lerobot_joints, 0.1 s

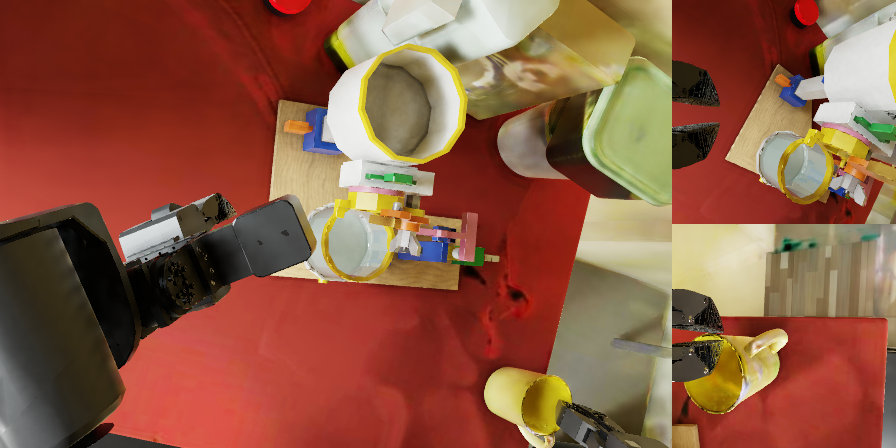R joints -26 -86 40 -125 53 -44 53, 337 -331 89, 27 2 -96, -6 100 0, 6. L joints -32 61 -25 -128 74 75 2, 424 175 152, 37 -43 -82, -76 -65 0, 15. Camera 366 336 868, 12 -35 -93, 28 -89 37
{"right_j1.pos": -25.7, "right_j2.pos": -85.9, "right_j3.pos": 40.4, "right_j4.pos": -125.0, "right_j5.pos": 52.7, "right_j6.pos": -44.0, "right_j7.pos": 53.1, "right_grip.pos": 6, "left_j1.pos": -32.0, "left_j2.pos": 60.8, "left_j3.pos": -25.2, "left_j4.pos": -128.1, "left_j5.pos": 74.4, "left_j6.pos": 75.4, "left_j7.pos": 2.0, "left_grip.pos": 16}

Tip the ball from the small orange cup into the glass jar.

{"right_j1.pos": -25.6, "right_j2.pos": -85.7, "right_j3.pos": 40.5, "right_j4.pos": -125.2, "right_j5.pos": 52.4, "right_j6.pos": -44.0, "right_j7.pos": 53.8, "right_grip.pos": 0, "left_j1.pos": -32.0, "left_j2.pos": 60.8, "left_j3.pos": -25.2, "left_j4.pos": -128.1, "left_j5.pos": 74.4, "left_j6.pos": 75.4, "left_j7.pos": 2.0, "left_grip.pos": 17}
